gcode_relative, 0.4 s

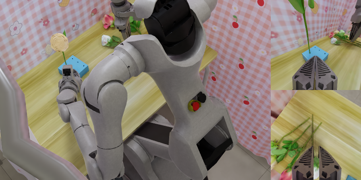R 418 -261 63, -11 -9 -99, -57 82 -1, 21. L 458 58 57, 67 -53 -53, -62 -78 0, 0. Base. Camera -427 523 1356, 39 -39 -84, -70 -71 0

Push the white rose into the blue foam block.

T1 G91 G1 X-2.6 Y-6.8 Z-7.7 A-0.3 B1.0 C0.3 S21.7
